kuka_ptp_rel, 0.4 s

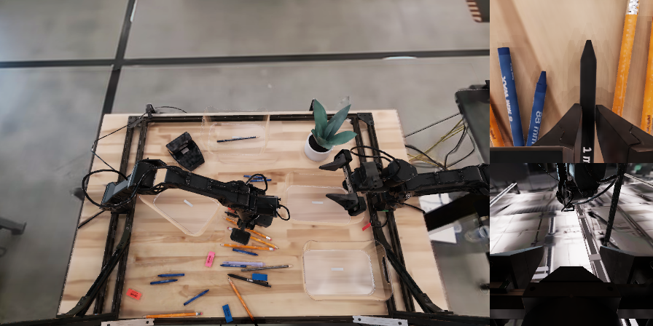R joints 0 21 1 36 -3 5, -13 -205 273, -7 96 29, -99 -9 6, 80. L joints -7 130 98 -50 2 14, -62 0 29, -6 -15 -99, -93 36 0, 9. Camera -307 7 1033, 42 1 -91, -1 -100 -2

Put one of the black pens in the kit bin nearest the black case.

L: PTP_REL {A1 2.32, A2 -4.50, A3 -2.16, A4 0.88, A5 0.22, A6 3.63}
L: GRIP(0.0)
